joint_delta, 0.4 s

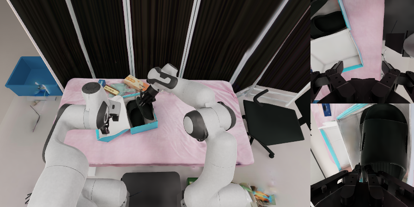R joints 4 38 20 -92 32 115 -49, 571 103 156, -34 57 -75, 0 -80 -61, 9. L joints 1 -41 1 -154 0 114 45, 332 259 306, 2 0 -100, -100 -2 -2, 85. Camera -83 18 1171, 54 0 -84, 3 -100 2

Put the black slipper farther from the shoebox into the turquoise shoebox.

R491507513481526539461491
